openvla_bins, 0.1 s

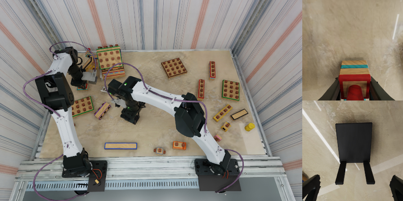R -82 70 839, 0 49 87, 47 -77 43, 79. L -392 -87 985, 3 50 87, 3 87 -50, 31. Camera 845, -1 -49 -87

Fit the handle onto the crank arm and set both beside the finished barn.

127 128 128 129 127 129 223 129 127 128 128 128 127 0
